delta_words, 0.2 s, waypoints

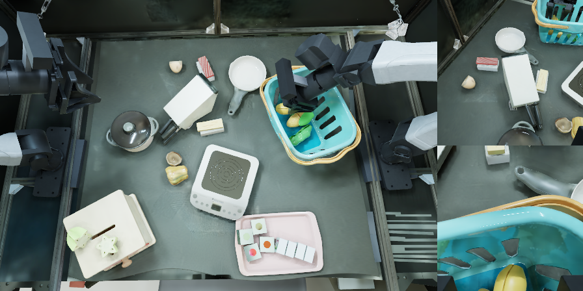R 197 706 320, -53 85 -5, -8 1 100, 26. L -277 515 275, 71 60 36, 45 0 -89, 47. Camera 768, -1 96 28, 100 1 0

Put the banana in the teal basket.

R left 3 down 5 away 2 ccw 1 tipleft 1 close 11 L tipaway 0 close 1
